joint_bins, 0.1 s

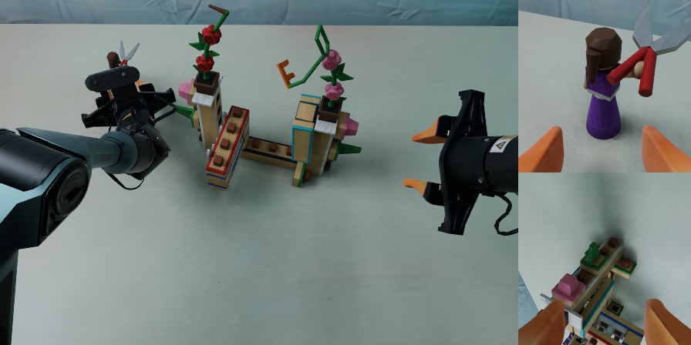R joints 0 65 -49 22 51 87, 272 -231 216, 50 28 -82, -87 17 -47, 53. L joints -25 133 -70 -61 -46 30, 535 227 40, 86 34 -39, 36 -93 -1, 51. Camera -11 -3 706, 48 -3 -88, -2 -100 2

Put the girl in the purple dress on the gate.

128 128 128 128 127 129 137 128 128 128 128 128 128 129
